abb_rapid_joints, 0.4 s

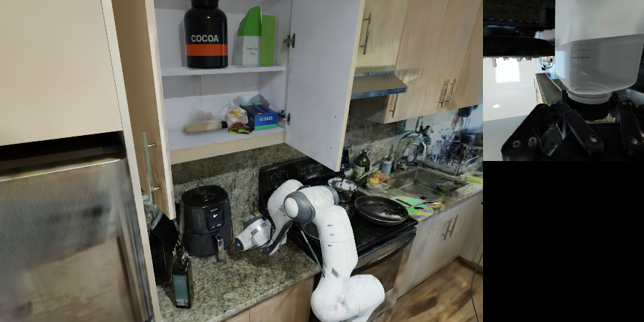R joints -7 28 15 -119 -104 95 145, 634 -171 161, 35 -93 -8, 94 35 0, 56. Camera -436 609 1047, 83 -41 -38, -45 -89 0
MoveAbsJ [-6.8,27.9,14.7,-119.3,-104.0,95.2,144.7], vmax, fine, tool0;
g_MoveTo 56.0;

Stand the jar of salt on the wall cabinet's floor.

MoveAbsJ [-6.9,10.8,17.1,-127.0,-102.3,102.0,136.5], vmax, fine, tool0;
g_MoveTo 16.1;
